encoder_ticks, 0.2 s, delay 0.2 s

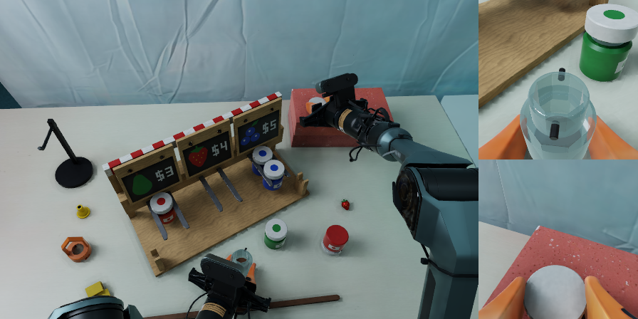R joints -5 130 -86 -67 -21 55, 606 -269 125, 84 27 -47, 31 -95 1, 45. L joints -78 129 -47 -57 -56 9, 252 -62 17, 82 -37 -44, -41 -91 1, 46. Camera -13 -46 746, 59 -3 -80, -5 -100 0
1991,3525,1074,1286,1805,2674,45,1164,3514,1516,1404,1411,2155,46

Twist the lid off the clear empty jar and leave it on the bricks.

1986,3536,1077,1307,1795,2647,0,1164,3514,1516,1404,1411,2155,0
